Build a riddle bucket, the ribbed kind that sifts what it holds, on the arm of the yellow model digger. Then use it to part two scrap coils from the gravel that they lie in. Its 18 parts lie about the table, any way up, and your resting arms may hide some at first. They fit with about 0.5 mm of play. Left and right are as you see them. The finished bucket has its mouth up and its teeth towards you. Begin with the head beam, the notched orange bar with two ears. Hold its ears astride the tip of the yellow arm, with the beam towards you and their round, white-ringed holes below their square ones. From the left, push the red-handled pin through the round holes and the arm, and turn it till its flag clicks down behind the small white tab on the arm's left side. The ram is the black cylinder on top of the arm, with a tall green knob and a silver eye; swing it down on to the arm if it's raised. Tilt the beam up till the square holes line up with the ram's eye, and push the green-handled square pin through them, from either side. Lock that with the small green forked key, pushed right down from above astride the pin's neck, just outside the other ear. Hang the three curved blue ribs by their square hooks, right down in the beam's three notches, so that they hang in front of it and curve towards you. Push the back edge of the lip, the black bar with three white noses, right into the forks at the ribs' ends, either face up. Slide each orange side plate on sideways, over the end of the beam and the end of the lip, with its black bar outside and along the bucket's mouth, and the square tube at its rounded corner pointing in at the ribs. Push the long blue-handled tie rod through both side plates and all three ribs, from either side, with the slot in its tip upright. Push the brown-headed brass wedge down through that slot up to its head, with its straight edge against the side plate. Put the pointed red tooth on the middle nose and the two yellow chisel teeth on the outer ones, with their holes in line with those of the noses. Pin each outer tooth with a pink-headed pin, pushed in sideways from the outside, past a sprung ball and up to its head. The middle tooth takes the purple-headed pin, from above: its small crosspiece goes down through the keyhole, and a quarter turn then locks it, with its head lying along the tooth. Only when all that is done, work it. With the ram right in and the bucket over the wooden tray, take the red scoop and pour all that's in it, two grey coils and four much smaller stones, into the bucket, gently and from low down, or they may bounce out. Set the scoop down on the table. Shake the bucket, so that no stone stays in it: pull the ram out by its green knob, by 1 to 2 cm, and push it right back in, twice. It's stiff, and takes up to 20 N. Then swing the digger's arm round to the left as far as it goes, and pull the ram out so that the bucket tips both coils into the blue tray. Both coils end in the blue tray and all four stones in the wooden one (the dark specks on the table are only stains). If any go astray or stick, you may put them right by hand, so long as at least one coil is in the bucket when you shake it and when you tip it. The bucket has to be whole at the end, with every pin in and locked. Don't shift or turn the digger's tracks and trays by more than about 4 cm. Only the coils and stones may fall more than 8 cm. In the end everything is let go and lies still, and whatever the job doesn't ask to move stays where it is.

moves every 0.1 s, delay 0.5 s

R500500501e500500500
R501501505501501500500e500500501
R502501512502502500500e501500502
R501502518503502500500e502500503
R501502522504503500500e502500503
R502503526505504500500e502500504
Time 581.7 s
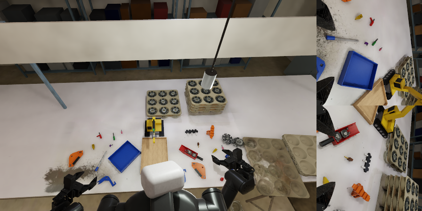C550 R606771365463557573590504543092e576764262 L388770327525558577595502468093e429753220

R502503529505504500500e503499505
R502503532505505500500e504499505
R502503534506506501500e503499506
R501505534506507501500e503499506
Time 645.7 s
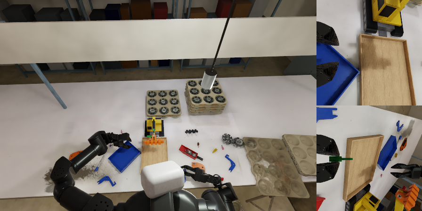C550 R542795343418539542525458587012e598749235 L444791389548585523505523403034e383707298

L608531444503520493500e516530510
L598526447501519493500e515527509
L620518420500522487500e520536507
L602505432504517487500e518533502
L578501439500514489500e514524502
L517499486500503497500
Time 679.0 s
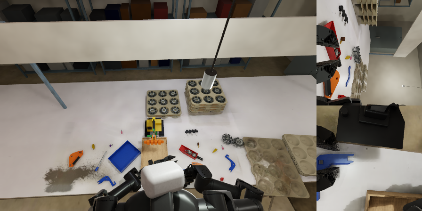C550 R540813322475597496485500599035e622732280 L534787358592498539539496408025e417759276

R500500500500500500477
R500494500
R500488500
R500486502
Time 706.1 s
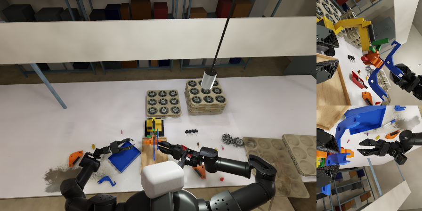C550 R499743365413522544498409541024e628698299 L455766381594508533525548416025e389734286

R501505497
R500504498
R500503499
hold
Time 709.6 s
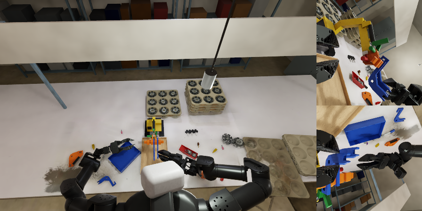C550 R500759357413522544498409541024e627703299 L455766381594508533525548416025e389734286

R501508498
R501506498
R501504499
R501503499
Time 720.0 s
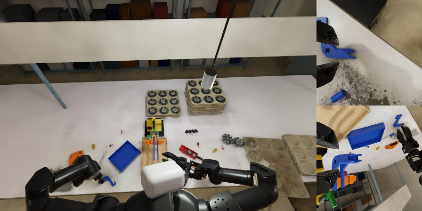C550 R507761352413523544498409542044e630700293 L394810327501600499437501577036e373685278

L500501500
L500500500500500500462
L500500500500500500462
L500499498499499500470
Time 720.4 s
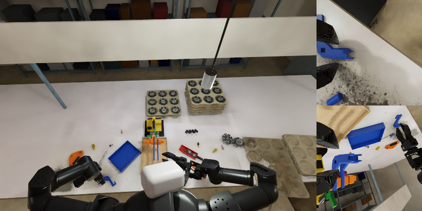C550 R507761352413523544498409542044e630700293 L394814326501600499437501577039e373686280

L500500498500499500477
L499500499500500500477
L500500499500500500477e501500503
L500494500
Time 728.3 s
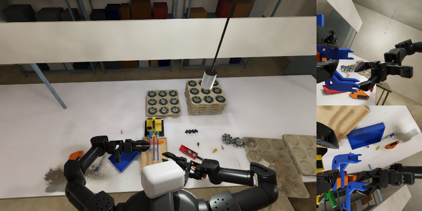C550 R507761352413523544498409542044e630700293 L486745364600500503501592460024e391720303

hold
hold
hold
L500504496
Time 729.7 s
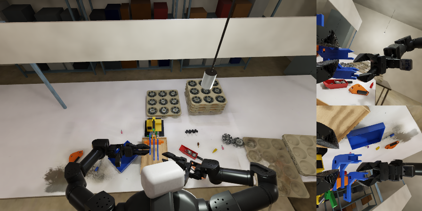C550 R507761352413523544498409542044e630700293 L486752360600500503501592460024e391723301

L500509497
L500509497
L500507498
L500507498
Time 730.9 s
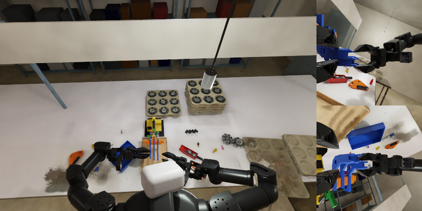C550 R507761352413523544498409542044e630700293 L486759357600499503502592460024e392726300

L500505499
L500506499
L500505499
L499506499
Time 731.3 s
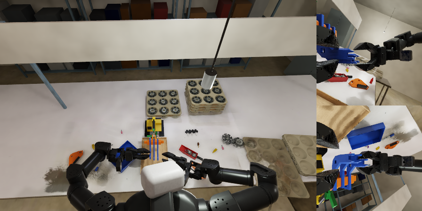C550 R507761352413523544498409542044e630700293 L486761356600499502502592460024e392726300

L499506499
L500504500
L500503500e500496503
L500502501e499496503
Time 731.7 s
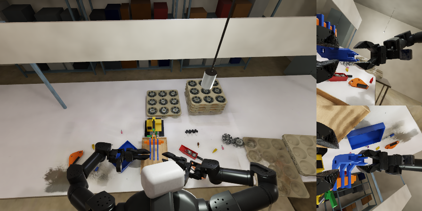C550 R507761352413523544498409542044e630700293 L486762356600499502502592460024e392726300

L499503501
L499503501
L499502501
L499502501
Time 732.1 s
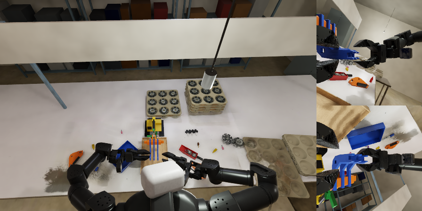C550 R507761352413523544498409542044e630700293 L486763355600499502502592460024e393727300

L499503501
L499503500
L499502500
L499502501
L499502501
L499502501
L499502500
L500502500499500501521
L500502501499500501521
L499502501500500500519
L500500500500500500508
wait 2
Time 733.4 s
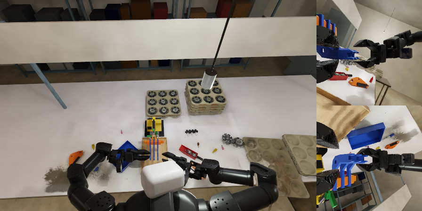C550 R507761352413523544498409542044e630700293 L486763355600499502502592460025e393726301

hold
hold
hold
hold
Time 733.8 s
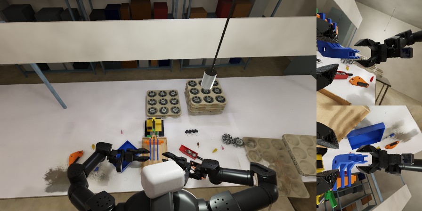C550 R507761352413523544498409542044e630700293 L486763355600500502501591459044e393726301

hold
hold
L492500500e499499500
L476499500501500499500e497496500
L471499501e497495500
L483498504e498497499
L496498502
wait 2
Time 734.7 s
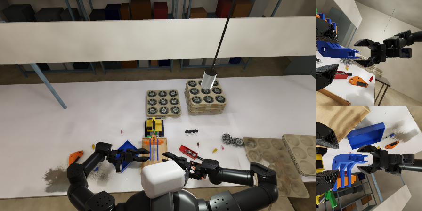C550 R507761352413523544498409542044e630700293 L484763354600499502501591459044e392726301

hold
L501496502502501501500e500497502
L502485507510503503500e498487507
L503470515520506506500e496474513
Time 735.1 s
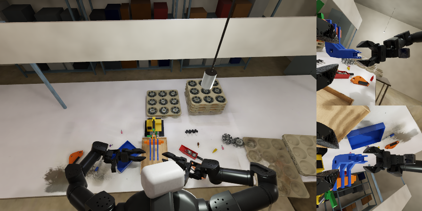C550 R507761352413523544498409542044e630700293 L478763355600499502502592460044e392724301

L503456522529508509500e495462516
L502446526535509511500e494454516
L499440526537509512500e494450512
L497439524537509511500e494450507
L496443520534508510500e495455503
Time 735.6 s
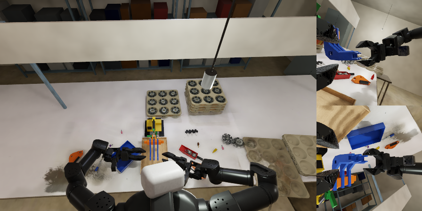C550 R507761352413523544498409542044e630700293 L479760357600503499497595469044e391721302

L496454514528506509500e496464499
L496471508518504506500e497478498
L498488502507502502500e499491499
L500498500
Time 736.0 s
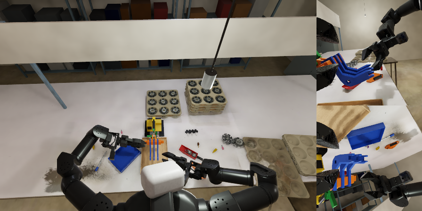C550 R507761352413523544498409542044e630700293 L478740366597522493479597516044e389704307

hold
hold
hold
L506507500502502506500e505496506
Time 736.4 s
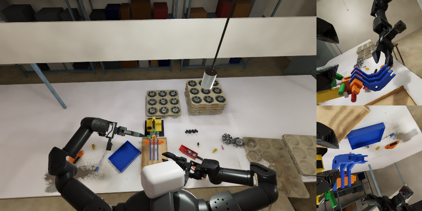C550 R507761352413523544498409542044e630700293 L477725371594534495472583548044e387692308

L519524499507508519500e519487520
L529539501515514534500e536475534
L526539508521517542500e548465538
L515527516523515540500e548463531
L506513516518510527500e534473518
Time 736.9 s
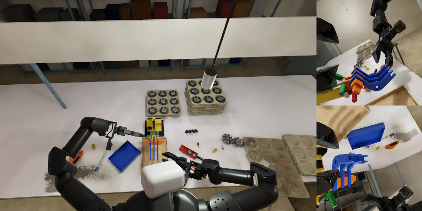C550 R507761352413523544498409542044e630700293 L477726371593536495471582548044e389691309

L502504507508505511500e515488507
L498502501501501503500
L499501500
hold
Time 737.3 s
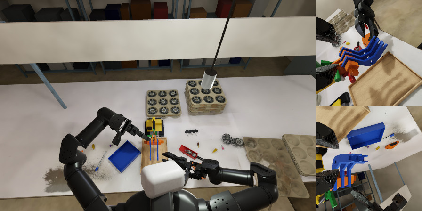C550 R507761352413523544498409542044e630700293 L484740375564576494448549569044e400682319

hold
hold
hold
L499504498500500500477
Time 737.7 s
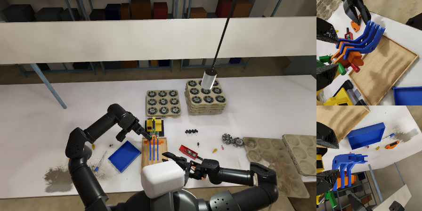C550 R507761352413523544498409542044e630700293 L485742377550586499446533577044e407677323

L499507497500500500477
L500509496500500500462
L500510496500500500473
L500508496500500500485e497495497
L500507497e497493497
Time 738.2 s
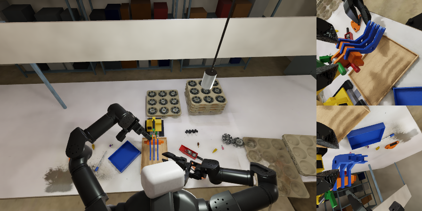C550 R507761352413523544498409542044e630700293 L485742377550586499445533577042e407677323

L498506498
L499506498
L500506498
L500507497
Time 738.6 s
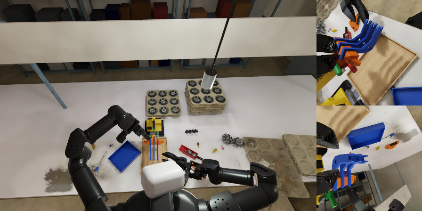C550 R507761352413523544498409542044e630700293 L485745376550586499446532577000e406678323

L499506497
L499505496
L499505496
L499505496
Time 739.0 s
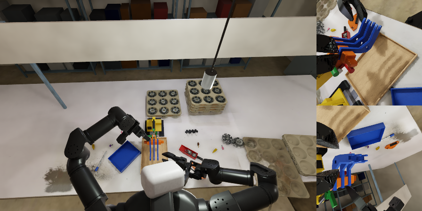C550 R507761352413523544498409542044e630700293 L485747376550587500445532577000e405676322

L499500499
L499494501
L499491502e505487500
L500488506e505485499
L499488506
L499489506
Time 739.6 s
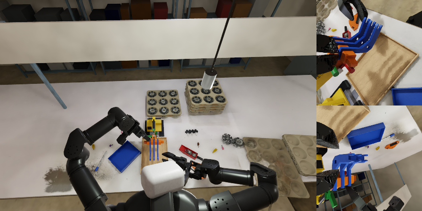C550 R507761352413523544498409542044e630700293 L485747376550586500445532577000e405676322

L500494503
L500498502
hold
hold
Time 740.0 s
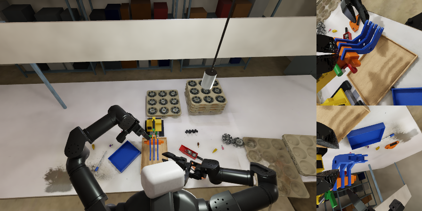C550 R507761352413523544498409542044e630700293 L485744377550586499446533577000e407673322

hold
hold
R501505506503498498500e498501505
R506517523509495491500e494501514
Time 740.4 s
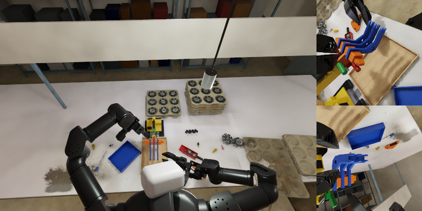C550 R507761352413523544498409542044e630700293 L485742378550587499445532577000e408671322

R514529546515493482500e490502525
R521533565519493476500e486501531
R524528575519494474500e483501532
R523520569516496478500e484501527
R516509549511499486500e489500518
R507503521505500494500e495500508
R501500505
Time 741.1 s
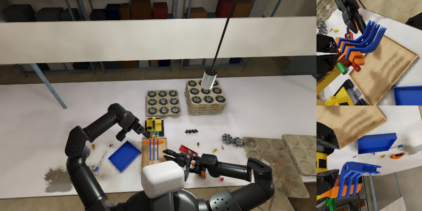C550 R510770363415532542479406527044e627701299 L485742378550587499445532577000e408671322

hold
hold
hold
R502505503501499497500e498500502
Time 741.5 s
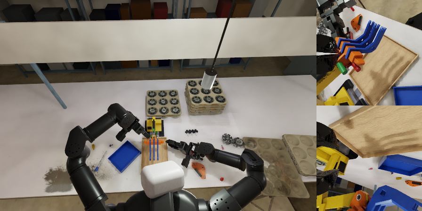C550 R517777386423544545454412508044e622701308 L485742378550587499445532577000e408671322

R513520510502496488500e495500508
R530539522503494477500e489500515
R551550537505494467500e484501521
R572553547506494460500e480501524
R589546553506496457500e478500525
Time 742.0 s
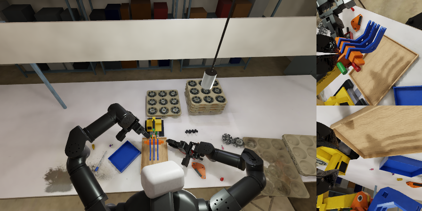C550 R518777386423545546453412507044e621701309 L485742378550587499445532577000e408671322

R600532555506499457500e477499523
R597516550505501460500e479499520
R582502540504502468500e482499516
R550496525502502481500e489499510
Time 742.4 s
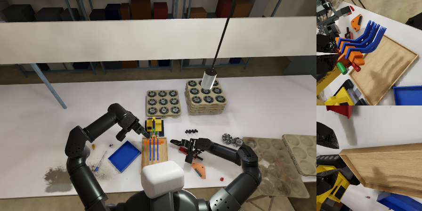C550 R533795396440568542424436497044e616701315 L485742378550587499445532577000e408671322

R521497510501501493500e496500504
R503499503
hold
hold
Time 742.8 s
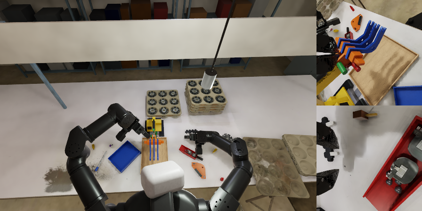C550 R571807416487587547401489491044e608701323 L485742378550587499445532577000e408671322

hold
R499505503500500500484
R498510506500500500484
R498511505500500500487
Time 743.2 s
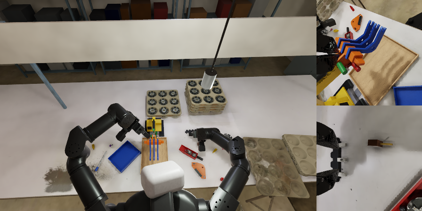C550 R579806421497587549400501492044e606701325 L485742378550587499445532577000e408671322

R500511504500500499492
R501511504
R500510503
R501507502
R501506502
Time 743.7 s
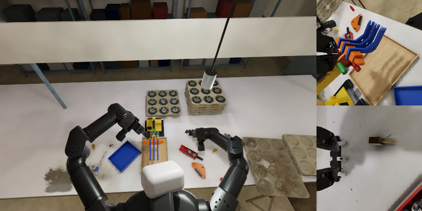C550 R578808422496587549400500492031e604703326 L485742378550587499445532577000e408671322

R501504501
R501502499
R501501499500500500475
R501501499500500500475
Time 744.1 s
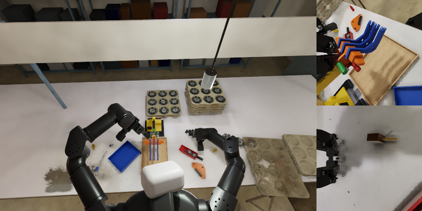C550 R578812424497587550400501492026e601705328 L485742378550587499445532577000e408671322

R501501499500500500483
R501501499500500500491
R501501499500500500491
R501501499500500500491
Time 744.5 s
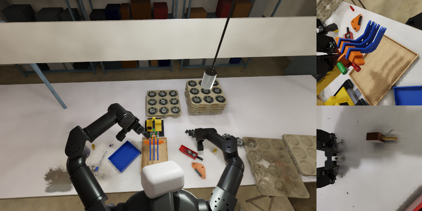C550 R578813425497587550400501492022e600705328 L485742378550587499445532577000e408671322

R501495499
R501489499
R501485501
R499483502
R499482502
R499481502
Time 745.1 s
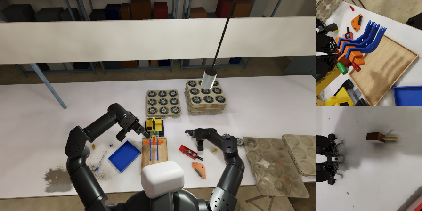C550 R578813425497587550400501492010e600705328 L485742378550587499445532577000e408671322

R499487502
R499494502
R499498501
R500498501
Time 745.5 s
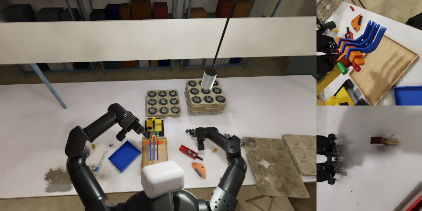C550 R579808424497587549400501492010e602703327 L485742378550587499445532577000e408671322

R500498501
R499498501
R499498501
R500499501
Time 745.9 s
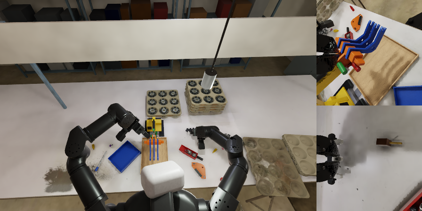C550 R579804424497587550400501492010e604701327 L485742378550587499445532577000e408671322

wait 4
R494497498499501502491e501499499
R481491491498502507491e507498495
R464479482497502512491e515496489
R449464473496501517491e522494483
R439446467496499520491e525493478
R438429461497496520491e527491474
R443417457499493518491e527490471
R451413452501491514491e525490470
R463418450502490511491e522490470
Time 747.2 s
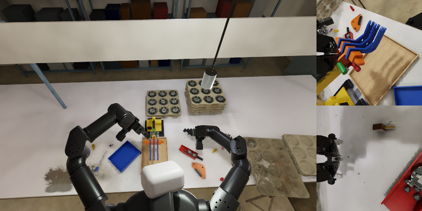C550 R569799419488588546401489495010e608699324 L485742378550587499445532577000e408671322

R473431452503490507491e518491473
R484449461504492503491e514493478
R490470474503495502491e508496486
R497489489e503499494
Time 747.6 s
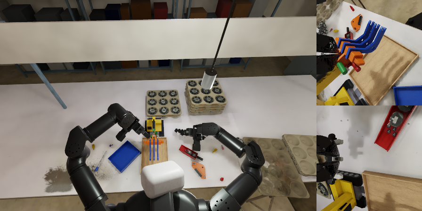C550 R546770401463584540407463491010e618696314 L485742378550587499445532577000e408671322

R500499497
hold
hold
hold
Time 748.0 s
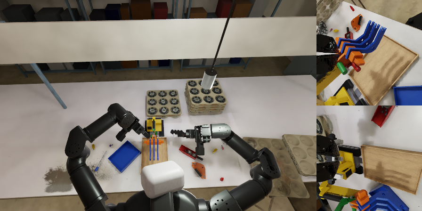C550 R536745384451579537413456478010e625693304 L485742378550587499445532577000e408671322

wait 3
L525493501507507496500e502504502
L573474499521519489500e506511507
L589465490524523486500e508513508
L554476486512514491500e505508505
L513494495502503497500
hold
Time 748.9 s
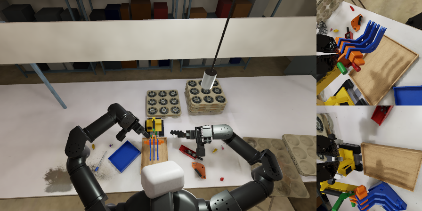C550 R536744382450578537413455477010e626692303 L486741379550586500447531579000e408672323

L499502501
hold
L504503505504501498500e496508500
L515505514511503492500e491525500
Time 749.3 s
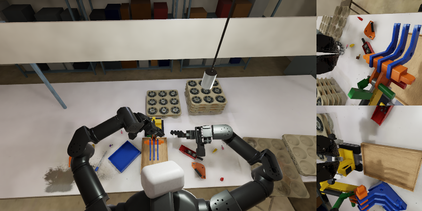C550 R536744382450578537413455477010e626692303 L510732377562578507468516593000e410675325

L524505516516505487500e487539499
L520504509512504489500e488535498
L509502501505502495500e494517498
L502500499
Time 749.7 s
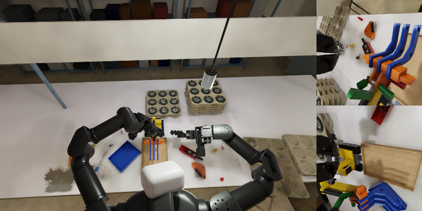C550 R536744382450578537413455477010e626692303 L510732378562578508468515594000e410676325

hold
hold
hold
hold
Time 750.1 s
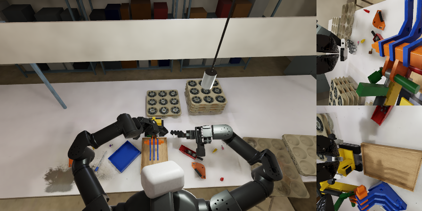C550 R536744382450578537413455477010e626692303 L517733383572567518474502597000e406686324

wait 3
L503502501500500500524
L505504501500500499524
L506505501500500500521
L504506501499500500508
L503505500
L502505501500500500508
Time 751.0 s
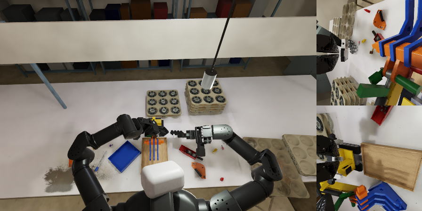C550 R536744382450578537413455477010e626692303 L517733383572567518474501597002e406687324

L503505501500500501508
L504505500500500501506
L503505500
L503505500
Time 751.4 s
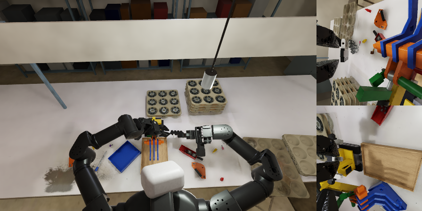C550 R536744382450578537413455477010e626692303 L519734384573566518474502597024e407688325

L503505501
L503505501
L503505501
L502504500
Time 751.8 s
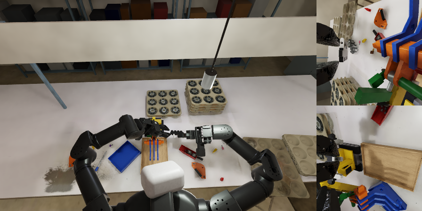C550 R536744382450578537413455477010e626692303 L520735384573566519474501597031e408689325

L502504500
L503504501
L503505501
L502504501
